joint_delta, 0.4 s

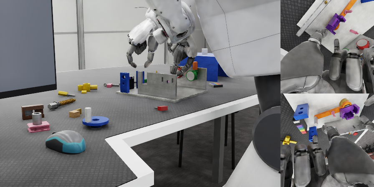R joints 115 -12 -52 85 -77 -8 1, 453 13 103, 1 0 -100, -72 -69 0, 28, tips -52 -78 196, -49 -113 195, -28 -79 94, -8 -80 88, 11 -86 81. L joints 113 -17 -51 116 -131 4 -26, 320 -19 79, 48 9 -87, 21 -98 1, 29, tips -50 80 190, -48 118 191, -26 85 90, -5 87 85, 13 92 75. Camera -397 926 251, 67 -72 -20, -73 -68 0

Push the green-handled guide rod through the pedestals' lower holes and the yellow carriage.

R518494505513507511504503t500500500i500500500m500500500 L509496504515505508498503t500500500i500500500
